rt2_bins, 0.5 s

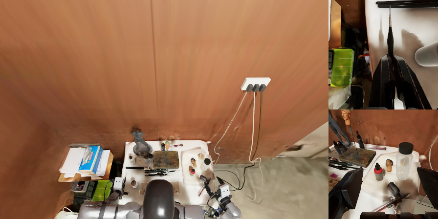R 171 -281 184, 90 37 -25, 37 -93 -6, 80. L 181 264 41, 66 -6 -75, -6 -100 3, 4. Camera -54 -10 1087, 65 1 -76, 1 -100 0

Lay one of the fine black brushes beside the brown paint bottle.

0 128 128 128 128 128 128 0 125 129 118 129 128 135 255
